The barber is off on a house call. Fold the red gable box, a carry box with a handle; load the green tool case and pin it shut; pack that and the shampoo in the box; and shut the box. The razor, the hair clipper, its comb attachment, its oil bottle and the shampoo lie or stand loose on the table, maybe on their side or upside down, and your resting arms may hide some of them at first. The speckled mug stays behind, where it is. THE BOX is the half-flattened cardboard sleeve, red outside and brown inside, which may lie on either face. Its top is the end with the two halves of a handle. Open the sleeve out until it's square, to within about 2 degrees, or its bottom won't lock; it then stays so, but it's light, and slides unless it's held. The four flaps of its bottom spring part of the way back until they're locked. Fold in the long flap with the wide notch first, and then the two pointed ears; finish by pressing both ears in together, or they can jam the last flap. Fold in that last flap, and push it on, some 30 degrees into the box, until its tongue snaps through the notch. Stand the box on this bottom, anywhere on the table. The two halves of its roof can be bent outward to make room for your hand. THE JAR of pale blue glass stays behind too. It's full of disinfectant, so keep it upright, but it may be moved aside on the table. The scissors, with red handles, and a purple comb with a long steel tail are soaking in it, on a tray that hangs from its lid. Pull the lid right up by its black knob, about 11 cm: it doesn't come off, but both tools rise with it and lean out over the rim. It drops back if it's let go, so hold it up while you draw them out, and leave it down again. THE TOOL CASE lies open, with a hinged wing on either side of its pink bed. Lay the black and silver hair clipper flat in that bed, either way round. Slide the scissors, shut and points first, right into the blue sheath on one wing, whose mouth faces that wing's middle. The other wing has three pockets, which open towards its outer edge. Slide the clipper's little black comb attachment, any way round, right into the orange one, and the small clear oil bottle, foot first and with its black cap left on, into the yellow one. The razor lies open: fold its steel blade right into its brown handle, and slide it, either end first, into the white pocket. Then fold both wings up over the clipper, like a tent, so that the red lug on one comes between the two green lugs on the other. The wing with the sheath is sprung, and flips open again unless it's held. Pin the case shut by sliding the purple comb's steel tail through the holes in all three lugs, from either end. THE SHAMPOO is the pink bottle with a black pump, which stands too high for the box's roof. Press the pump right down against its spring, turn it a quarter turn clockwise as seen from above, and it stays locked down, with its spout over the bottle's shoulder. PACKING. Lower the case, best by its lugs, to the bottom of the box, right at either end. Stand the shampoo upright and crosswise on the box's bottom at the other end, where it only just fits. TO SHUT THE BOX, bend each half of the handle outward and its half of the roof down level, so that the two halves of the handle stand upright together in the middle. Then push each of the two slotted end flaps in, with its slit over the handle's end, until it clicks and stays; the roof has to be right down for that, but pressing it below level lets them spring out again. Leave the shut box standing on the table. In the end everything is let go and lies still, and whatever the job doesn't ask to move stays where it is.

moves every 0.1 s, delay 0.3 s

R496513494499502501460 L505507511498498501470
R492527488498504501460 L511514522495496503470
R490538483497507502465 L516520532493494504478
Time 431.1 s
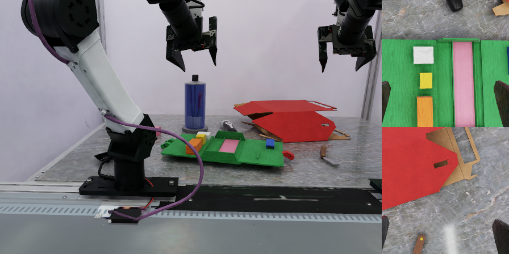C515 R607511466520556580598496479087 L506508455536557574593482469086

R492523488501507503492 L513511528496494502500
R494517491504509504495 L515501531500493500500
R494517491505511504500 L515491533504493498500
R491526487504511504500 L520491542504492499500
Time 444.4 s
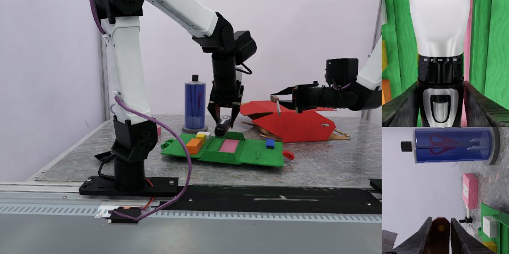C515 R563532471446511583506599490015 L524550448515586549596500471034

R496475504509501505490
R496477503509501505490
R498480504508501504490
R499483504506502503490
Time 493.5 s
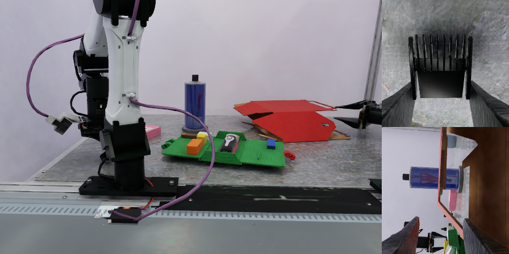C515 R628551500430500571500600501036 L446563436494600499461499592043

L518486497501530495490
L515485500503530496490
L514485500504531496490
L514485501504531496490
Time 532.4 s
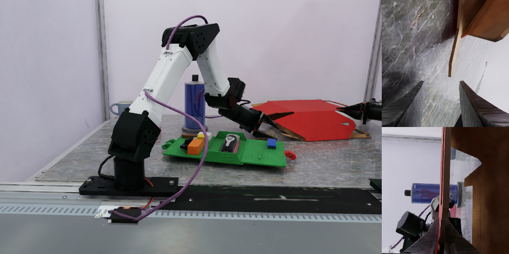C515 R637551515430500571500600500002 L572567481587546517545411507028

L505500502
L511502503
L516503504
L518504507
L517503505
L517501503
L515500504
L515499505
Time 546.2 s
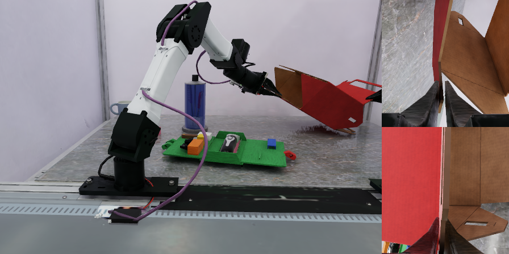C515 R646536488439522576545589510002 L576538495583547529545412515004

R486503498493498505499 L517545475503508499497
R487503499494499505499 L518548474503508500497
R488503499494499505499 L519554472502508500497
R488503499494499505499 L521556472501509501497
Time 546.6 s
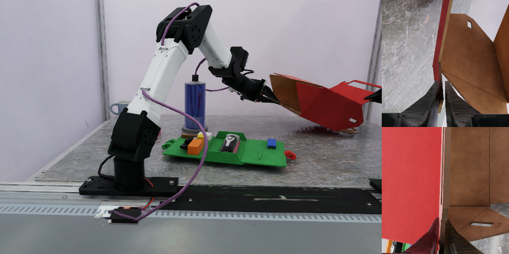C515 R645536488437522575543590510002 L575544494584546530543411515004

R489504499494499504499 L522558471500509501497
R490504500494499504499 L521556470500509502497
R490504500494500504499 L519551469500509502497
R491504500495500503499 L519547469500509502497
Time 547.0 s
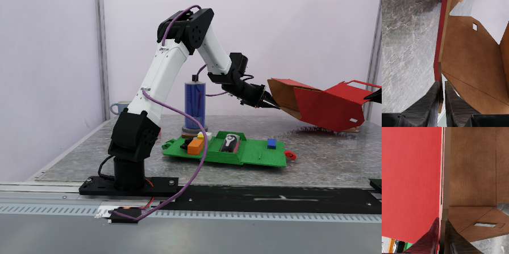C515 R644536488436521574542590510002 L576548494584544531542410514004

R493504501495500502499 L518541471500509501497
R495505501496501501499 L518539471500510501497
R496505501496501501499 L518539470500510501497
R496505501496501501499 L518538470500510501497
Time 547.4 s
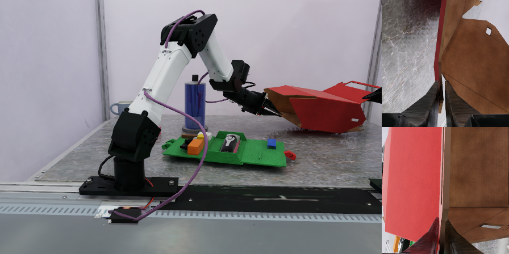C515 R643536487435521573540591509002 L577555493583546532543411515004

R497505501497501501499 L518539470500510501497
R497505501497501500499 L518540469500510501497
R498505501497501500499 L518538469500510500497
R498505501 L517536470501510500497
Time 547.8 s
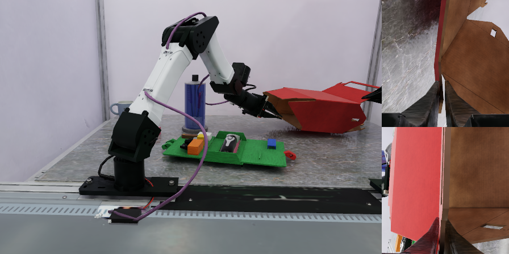C515 R642536487435521573539592508002 L577557493583546532543411515004

R499505501 L516533470500510500497
R500505500 L516531471501510500497
R501505500 L516530471501510500497
R501505500 L516529471501510500497
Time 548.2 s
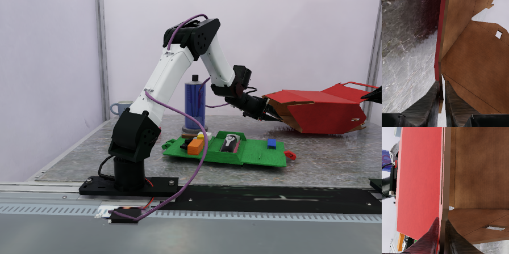C515 R641536487434521572538592508002 L578559493583546532544411515004

R501505501 L514526473501509500497
R501503500 L509516481501508500497
R501502500 L502505492501505499498
R501502500 L502505493500504500498
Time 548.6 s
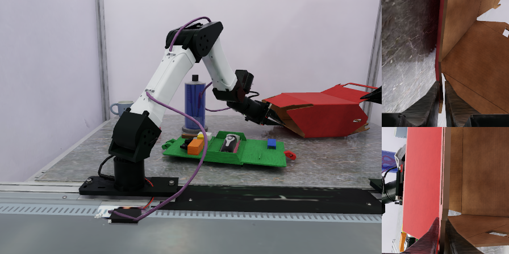C515 R641536487434522572538593506002 L580563489584546529544411514003

R501502500 L502505493499504500498
R501502500 L502505493499503500498
R501502500 L500505490498503500498
R501502500 L499505487498503500498
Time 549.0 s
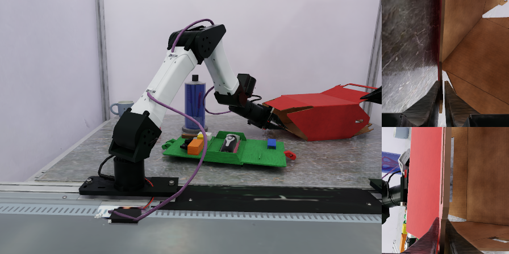C515 R641536488435522572538593505002 L581565487585546528544411511003

R501502500 L499505487498503500498
R501502500 L498505485497503501498
R501502500 L497504483497503501498
R501503500 L497504483496503502498
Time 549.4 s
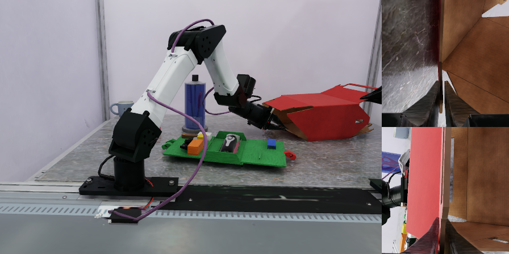C515 R641536488435522572538593505002 L581565487585544528543410510003

R501503500 L496503481496503502498
R501503500 L496502479495503503498
R501503500 L496502479494503503498
R502503500 L496502482494502504498
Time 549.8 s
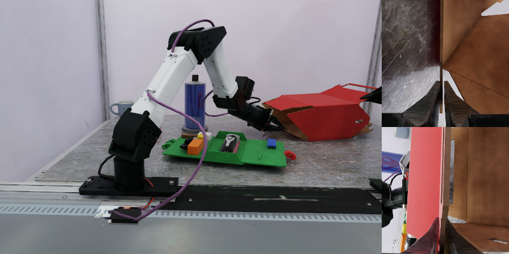C515 R641536488435522572537593505002 L581566486586542529541409508002

R502503500 L496502486494502504499
R502503499 L496502487494502504499
R502503499 L496502487494502504499
R502503499 L496502487494502504499
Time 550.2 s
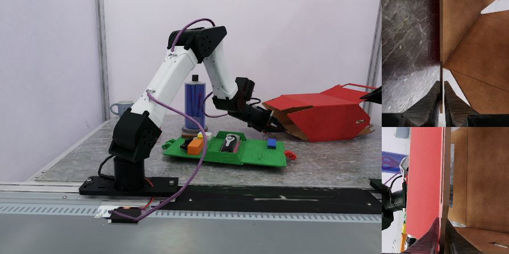C515 R641536488435522572537593506002 L581566484587541528541409507002

R502502499 L496501487494502504499
R502502500 L496501487494502504499
R502502500 L496501488494502504499
R502503499 L496502487494502504499
R502503499 L496501488494502504499
R502503499 L493501485494502504499
R502503499 L491502484494501504499
R502502499 L489502486494501504499
R502502500 L487503491495500503499
R502500500 L487503498495499503499
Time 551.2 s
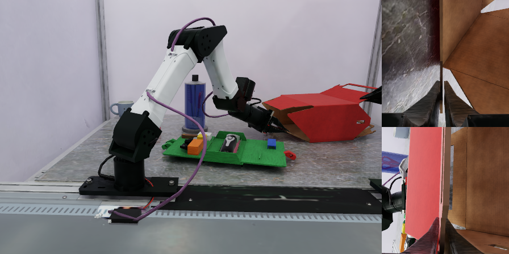C515 R641536488435523572538593505002 L581565481587542526542409507002

R503500501 L487503501496498503499
R504499501 L488503504496497503499
R504499501 L488503504496497503499
R503499501 L488503505496497503499
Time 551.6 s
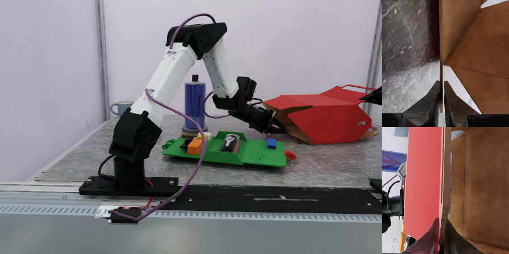C515 R640537487434523572537593505002 L580565477587543524542410507002

R503499501 L488503505496497503499
R503499501 L488503506497497503499
R503499501 L489504506497497503499
R503499501 L490505505497498503499
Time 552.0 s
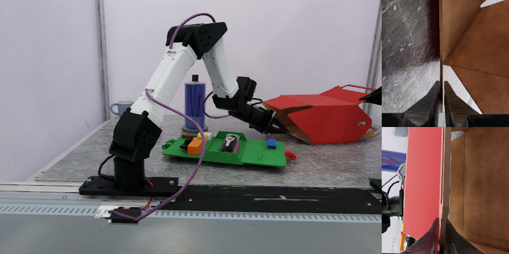C515 R640537487434523572538593505002 L580565477587543524542410507002

R503499501 L493506504497498502499
R503499501 L494507504498498502499
R503499501 L495508504498498502499
R503499501 L495508503498498503499
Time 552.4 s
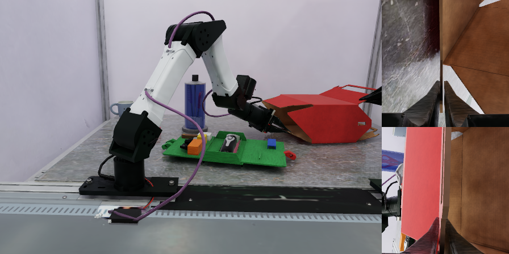C515 R640537487434523572538593505002 L580564476587543523543410507002

R502499501 L496508503498498503499
L496508503498498503499
L496508503498498503498
L496508503498498502499
L496508503498498502499
L496508502498498502499
L497508502498498502498
L497507502499498502498
R501499501 L498507502499498502498
R501499501 L498506502
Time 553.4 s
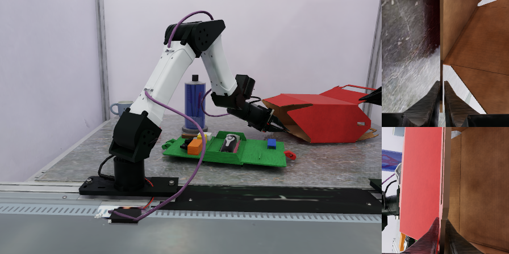C515 R640537487434523572538592505002 L579564477587543522543410508002

L498505501
R501499501 L499505501
R501499501 L499505501
R501499500 L499505501
R501499497 L499505501
R501499494 L499505501
R501498492 L499505501
R501499489 L499504501
R501499489 L499504501
R501499487 L499504501
R502499485 L499503501
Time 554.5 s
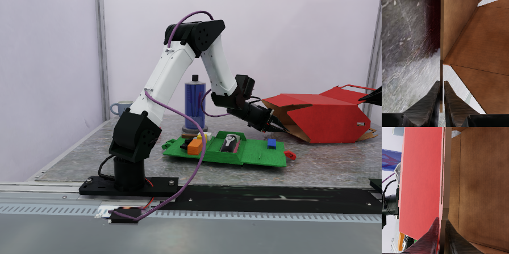C515 R640537487434522571538592506002 L579564477587544523543410508002

R502499486 L500503501
R502499488 L500503501
R502499491 L500502501
R502499492 L500503501
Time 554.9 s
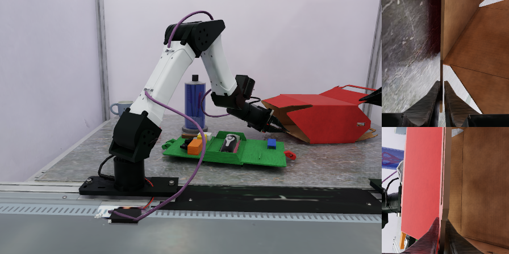C515 R640537486433522571537593506002 L579564477587544522543410509002

R502499492 L500503501
R502499492 L500503501
R502499493 L500503501
R501499495 L500502501
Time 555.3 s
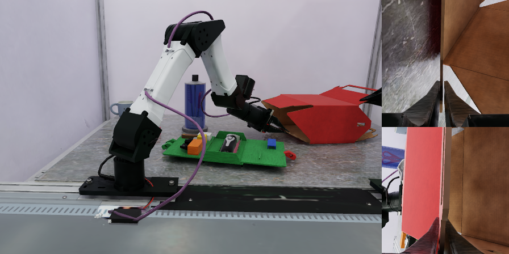C515 R640537485433522571537593506002 L579564477587544522543410509002

R501500498 L500502501
L500502501
L500502501
L500502501
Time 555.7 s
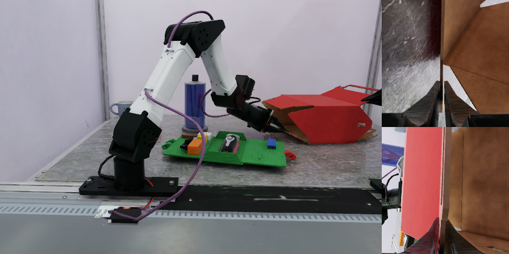C515 R640537483434522571538592506002 L579565477587545522544410509002

L500502501
L500502501
L500502501500499500522
L500501501500499500522
L501499501501500500519
L507485496504504496500
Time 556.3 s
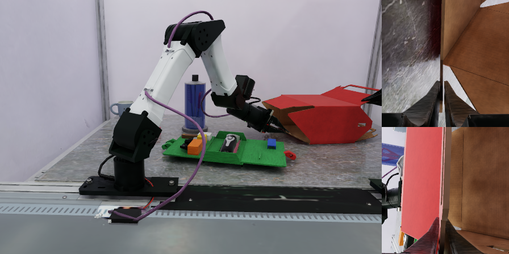C515 R640537483434522571538592506002 L579565477586545523544411510003

R498500502 L510482494506506495500
R497500502 L510482494506506495500
R498500502 L510483494506506495500
R498500501 L504481494506505496500
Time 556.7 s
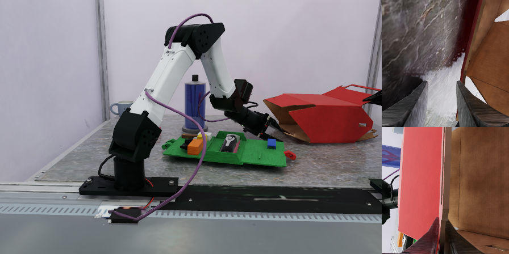C515 R641537483434522572538592506002 L576570479583550525547413517023

R498500501 L498479494506504496500
R498500501 L493477493505504496500
L489475493504504496500
L484469491504503495500
L478463491505502495500
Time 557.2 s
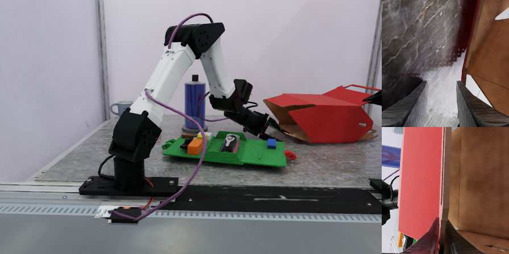C515 R641537483435522572538592506002 L575570477583550525547413515023

L478457491508494492500
L483453493513488490500
L491454495516483488509
L497456499516479487509
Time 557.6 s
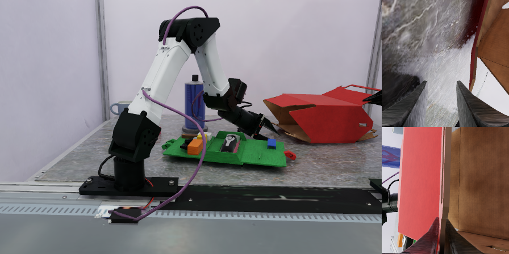C515 R641537483435523572538592506002 L567567474582551525548414516023

L502458501516478487506
L504457502517476486500
L505454506517475486500
L505453508517474485500
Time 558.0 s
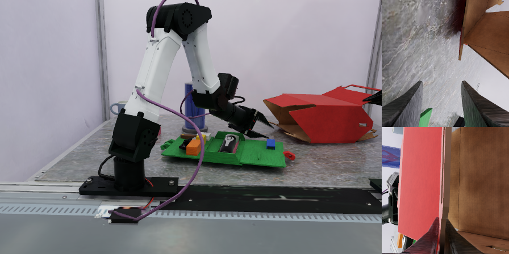C515 R641537483435523572538592506002 L562562470579545541543411515031

L507452511517473485500
L509450514518472484500
L510449515518472484500
L510452515517472484500
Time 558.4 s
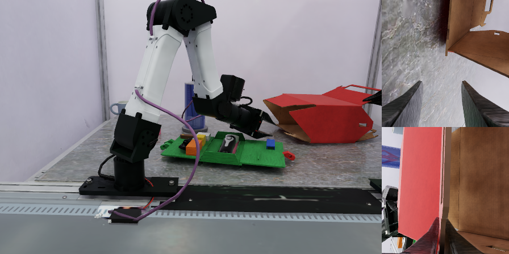C515 R641537483435523572538592506002 L564558468570534563535407511031

L505463514512478487500
L502473514508484489500
L500477514505490491500
L502478511505494491500
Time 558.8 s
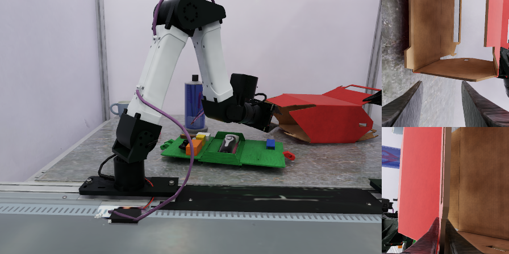C515 R641537483435523572538592506002 L567550468556519580526404504031

L505480508504497492500
L506481507504498492500
L506485505503499493500
L504490502502500496500
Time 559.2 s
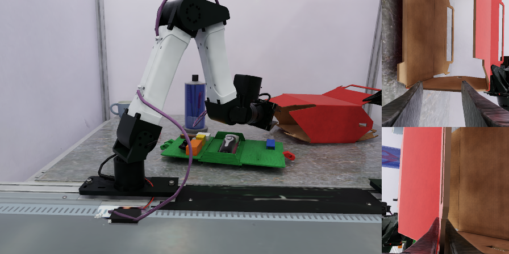C515 R641537483435523572538592506002 L566549470551516585524403504031

L502497500
hold
hold
L501501499
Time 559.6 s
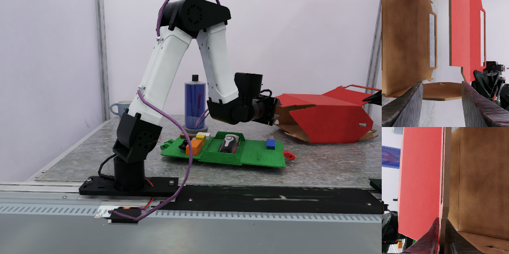C515 R641537483435523572538592506002 L567544472550510586518402501031

L501501499
L501501499
L501501499
L501501499
L501501499
L501501499
L501502499
L501502499
L500502499
L500502499
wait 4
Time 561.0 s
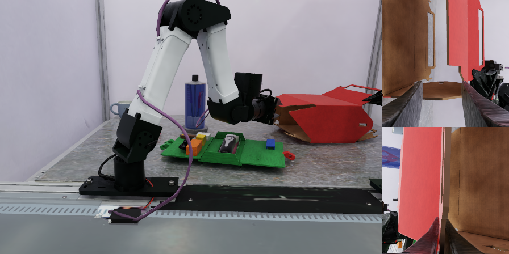C515 R641537483435523572538592506002 L567544472550510586518402501031

L504499506
L507496512
L511495518
L511498522
L509505522
L506509522
L503509519
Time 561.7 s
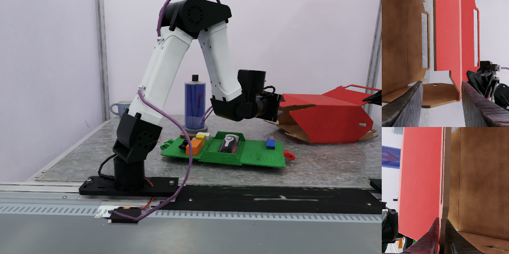C515 R641537483435523572538592506002 L571541474551509585516401500031

L500506513
L498504508
L497502505500500501468
L497499505500499501468
